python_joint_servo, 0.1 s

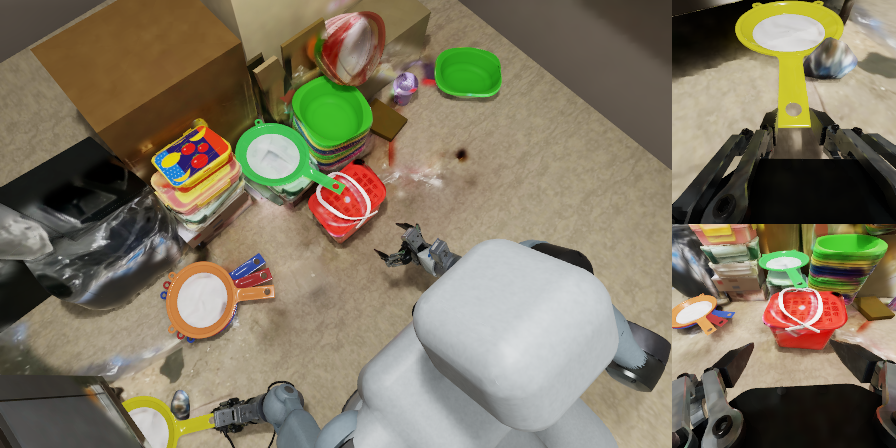R joints -113 73 27 123 11 -13 3, 306 -200 235, 82 13 -56, 15 -99 -1, 101. L joints 85 -69 -21 -77 -56 -16 -49, 260 512 19, 36 69 -63, 88 -47 -1, 38. Camera 107 162 1449, 25 -22 -94, -66 -75 0
right.servo_j([-1.980, 1.267, 0.468, 2.146, 0.188, -0.222, 0.058])
right.gripper.move(0.101)
left.servo_j([1.488, -1.200, -0.373, -1.347, -0.978, -0.284, -0.854])
left.gripper.move(0.038)

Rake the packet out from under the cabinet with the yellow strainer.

left.servo_j([1.463, -1.266, -0.327, -1.370, -0.921, -0.293, -0.936])
left.gripper.move(0.000)
